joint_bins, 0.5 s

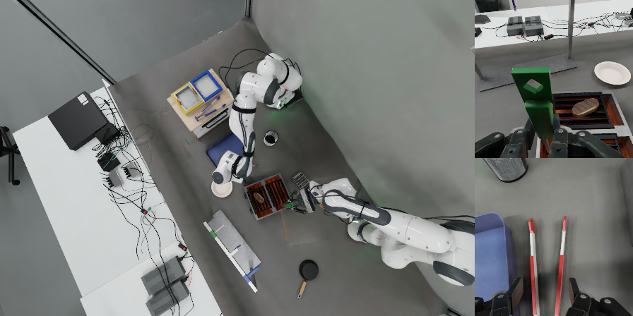R joints 14 38 18 -98 0 109 -139, 449 -202 58, -45 -4 -89, 10 99 -9, 56. L joints -41 -12 -18 -149 84 144 -120, 347 131 233, 79 -11 -60, -15 -99 -2, 20. Camera 563 -58 1479, -8 -15 -99, -86 50 0

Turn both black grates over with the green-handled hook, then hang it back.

130 135 126 128 127 135 127 171 128 128 128 128 128 128 128 0
